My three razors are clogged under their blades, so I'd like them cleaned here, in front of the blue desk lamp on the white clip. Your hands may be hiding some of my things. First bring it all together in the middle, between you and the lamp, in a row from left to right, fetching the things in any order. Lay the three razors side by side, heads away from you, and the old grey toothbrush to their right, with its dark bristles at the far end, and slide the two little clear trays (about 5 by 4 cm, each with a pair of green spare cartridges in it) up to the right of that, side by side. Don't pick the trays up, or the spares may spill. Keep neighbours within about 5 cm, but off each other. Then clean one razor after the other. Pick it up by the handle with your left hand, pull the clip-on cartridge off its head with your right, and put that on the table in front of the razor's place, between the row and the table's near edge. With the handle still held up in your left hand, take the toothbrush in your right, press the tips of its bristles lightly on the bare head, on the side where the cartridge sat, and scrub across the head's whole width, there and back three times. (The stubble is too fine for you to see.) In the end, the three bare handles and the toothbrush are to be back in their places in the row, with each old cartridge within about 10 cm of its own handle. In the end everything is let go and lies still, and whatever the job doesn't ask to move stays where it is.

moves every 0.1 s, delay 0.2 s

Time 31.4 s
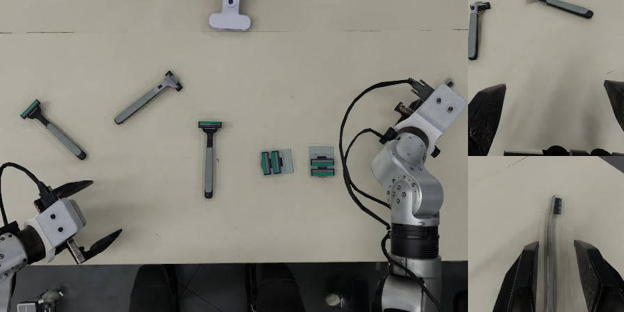C580 R575705308548559564580499440030e555675231 L447699263567557548554508416083e416670192

R498525501
R498519500
R498514500
R498508500
R497506500
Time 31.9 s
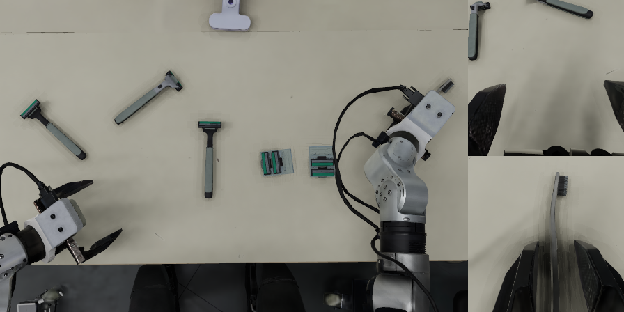C580 R575714308549559564580499440030e553677232 L447699263567557548554508416083e416670192

R497503500
R497503500
R496503500
R496503500
R497503500
R498503500
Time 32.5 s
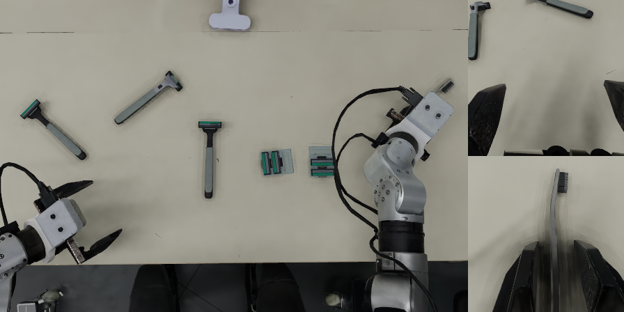C580 R575715309549559564580499440030e552677232 L447699263567557548554508416083e416670192

R498502499
R499502499
R499502499
R499502499
R499502499
R499502499
R499502499
R499502499
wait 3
R499501499499500501471
R499501499499500501471
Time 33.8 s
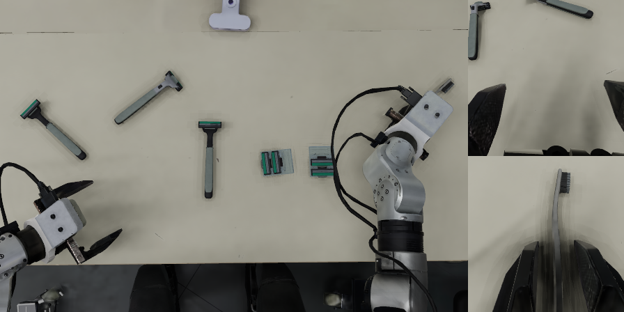C580 R575715309548559564580500440030e552677232 L447699263567557548554508416083e416670192

R503501498499501500485
R504501498
R503501498
R503501498
R503493498
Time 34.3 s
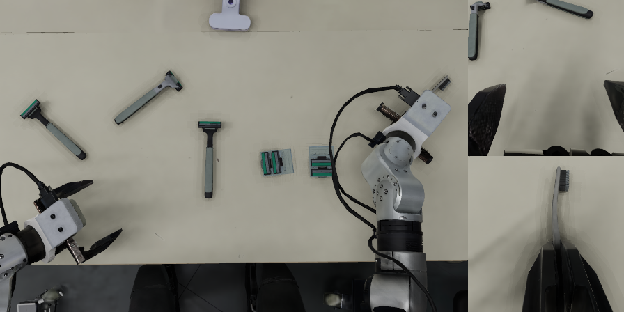C580 R574715309547560565581500441005e552677232 L447699263567557548554508416083e416670192

R501486499
R488474498501496500496
R477463500503493500496
R456464499505486500496
R439472496505482500496
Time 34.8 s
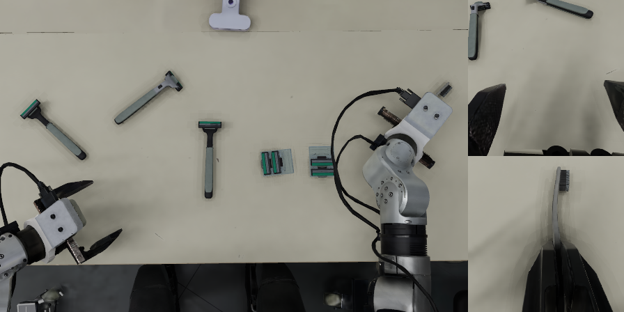C580 R573712306547563562581497442005e553677230 L447699263567557548554508416083e416670192

R426481492505478501496
R419485492505476501496
R419487491504476501496
R418489489504476501496
R418491487504476501496
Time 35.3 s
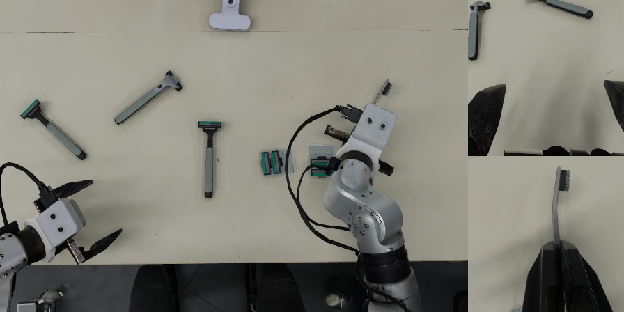C580 R543706300525562574595498470005e551681225 L447699263567557548554508416083e416670192

R418492486503476501496
R421494487503477501496
R423494488504478501496
R439502491504482501496
R454510493504486501496
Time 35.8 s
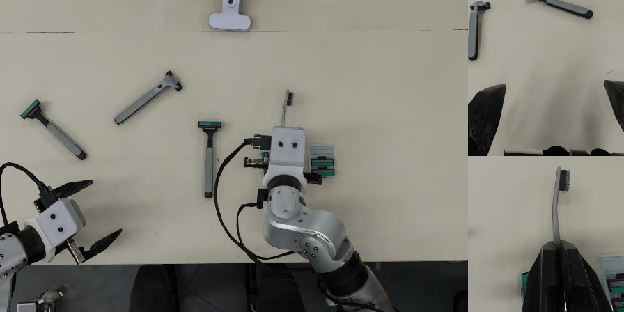C580 R511706293499563578600499501005e544685225 L447699263567557548554508416083e416670192

R474517498503493502496
R484518501503497503496
R492513502503499502496
R494506503503499502496
R494502501502499502496
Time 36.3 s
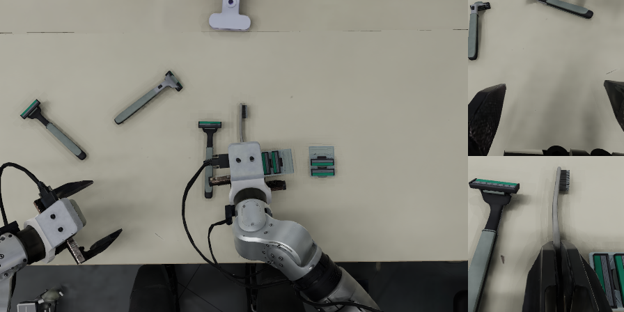C580 R498714290489562578599498515005e540686225 L447699263567557548554508416083e416670192

R494501500
R495501498
R495501498
R495501498
R495501498
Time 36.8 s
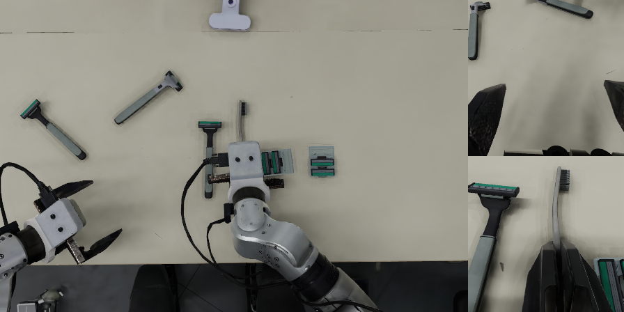C580 R498714291489560579599499514005e540686225 L447699263567557548554508416083e416670192

R496501498
R496501498
R496501498
R496501498
R496501498
R497501498
R497500498
R498500499
R498500499
hold
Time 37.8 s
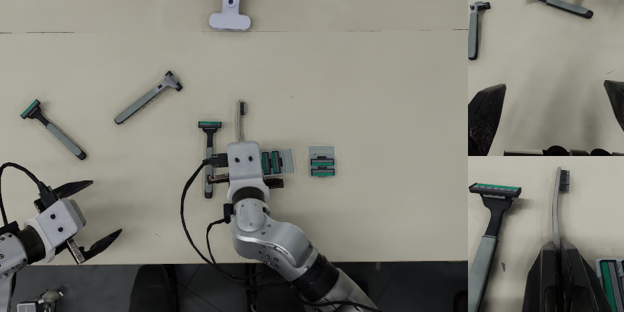C580 R497714291488559580599499515005e540686224 L447699263567557548554508416083e416670193

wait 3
R499500499500499500519 L501501507500499500460
R500499500500499500519 L502501514499497500460
R500497500500500500513 L504504532497494499470
R501494500 L506507545496491499489
R503483500501499500500 L508510558494488499500
R504473501 L508514563492486499500
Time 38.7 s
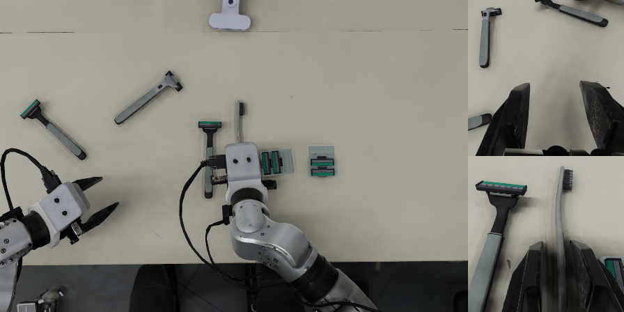C580 R497714290487560579599499517022e541686225 L448698274565556552558509419039e417672202

R513463501503492502500 L507516565492486500500
R522460499504486502500 L505517563492486500500
R533463493506475503500 L503516551493489501500
R537468488506468506500 L501513541494491501500
R542470487507464506500 L499509522496495502500
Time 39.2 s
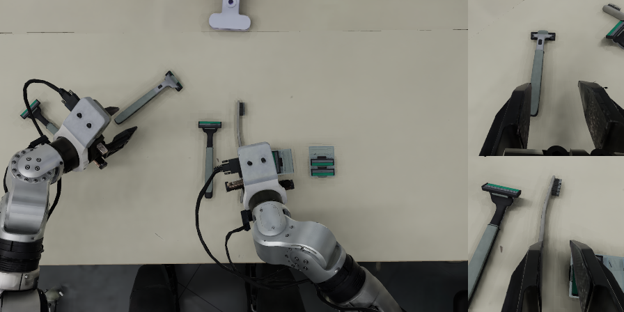C580 R503707287476562575595499531022e549681224 L452701301557557559571501430039e423675225

R537465491509463508500 L499504510499498502500
R531466498511469506500 L500499503
R528470503511476504500 L502496503
R516476507510487503500 L503496503
R511482510509495500500 L503496503
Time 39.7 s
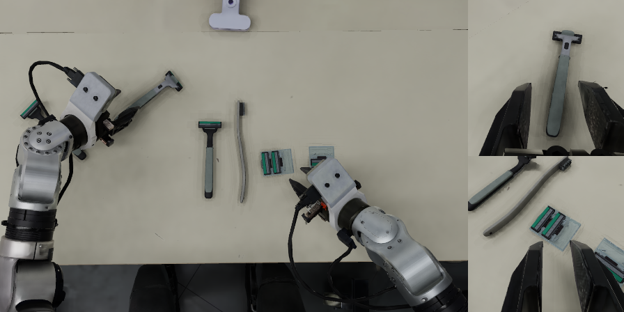C580 R520701277438559552568507573022e572662213 L452704308552561560576498435039e428673233

R505485511507499500500 L503496503
R505487511506500499500 L502497502
R505488511506501499500 L501498501
R505488511506501498500
R504490509505501499500
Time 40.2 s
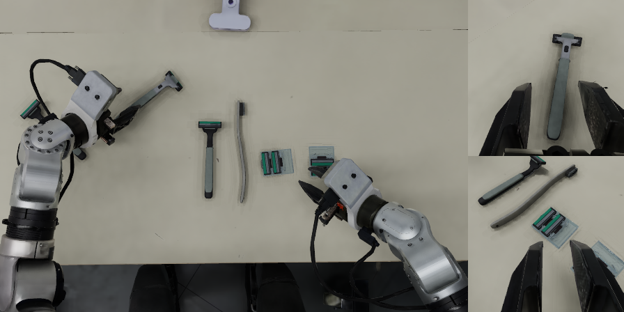C580 R523698277432555549561506579022e573659212 L452704308552561560576499435039e428673233

R502494506503501499500
R501497503
hold
hold
hold
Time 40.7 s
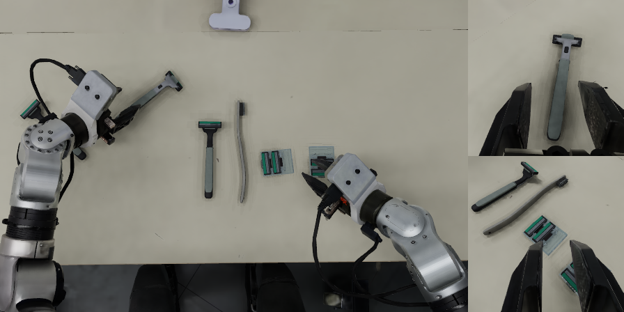C580 R524696279433554552562502578022e573658212 L452704308552561560576499435039e428673233

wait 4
L501503501
L503506502
L505514503
L506520503
L506523503
L505523503
